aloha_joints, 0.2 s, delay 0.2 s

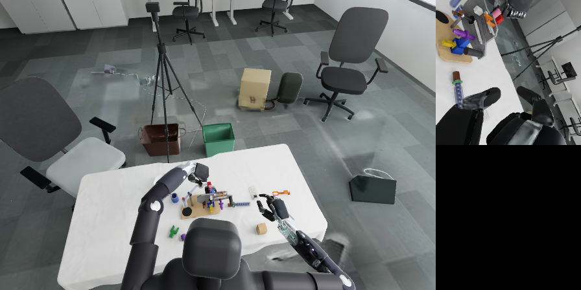R joints -2 -78 12 -117 -2 1 -29, 363 -249 239, 74 60 -30, 54 -28 79, 23, tips 17 18 127, 21 72 146, 6 38 86, -11 34 83, -29 33 81. L joints -106 20 -104 -33 -34 -50 12, 502 37 190, 25 1 -97, -2 -100 -2, 11, tips -34 17 128, -32 63 143, -11 34 84, 6 36 82, 22 39 80. Camera -67 -34 1186, 63 -3 -78, -5 -100 0
[-1.855, 0.343, -1.809, -0.583, -0.589, -0.869, 0.212, 0.11, -0.034, 0.017, 0.128, -0.032, 0.063, 0.143, -0.011, 0.034, 0.084, 0.006, 0.036, 0.082, 0.022, 0.039, 0.080, -0.034, -1.355, 0.214, -2.048, -0.028, 0.017, -0.510, 0.23, 0.017, 0.018, 0.127, 0.021, 0.072, 0.146, 0.006, 0.038, 0.086, -0.011, 0.034, 0.083, -0.029, 0.033, 0.081]

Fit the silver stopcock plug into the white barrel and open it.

[-1.841, 0.331, -1.820, -0.574, -0.599, -0.855, 0.224, 0.00, -0.034, 0.017, 0.128, -0.032, 0.063, 0.143, -0.011, 0.034, 0.084, 0.006, 0.036, 0.082, 0.022, 0.039, 0.080, -0.034, -1.355, 0.214, -2.048, -0.028, 0.017, -0.510, 0.30, 0.017, 0.019, 0.127, 0.021, 0.071, 0.146, 0.006, 0.038, 0.086, -0.011, 0.034, 0.083, -0.029, 0.033, 0.081]
